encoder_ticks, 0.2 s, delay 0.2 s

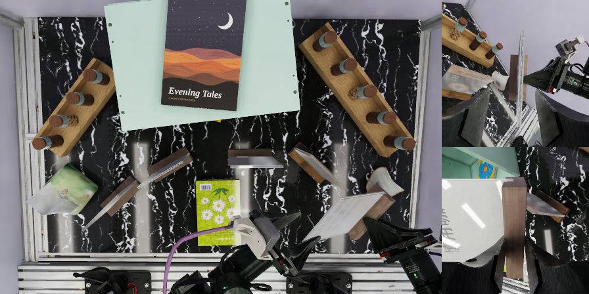R joints -34 65 66 -48 -46 10, 286 -339 281, 80 34 -50, -7 -76 -64, 23. L joints -55 100 98 -5 -1 -43, 304 -162 380, 59 -80 -13, -54 -51 67, 58. Camera 516 4 1006, -10 -1 -100, 1 -100 1
1665,2785,2804,1503,1525,2160,23,1419,3189,3163,1986,2031,1562,58

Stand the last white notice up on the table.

1665,2785,2804,1503,1525,2160,0,1399,3304,3281,1987,2022,1567,36
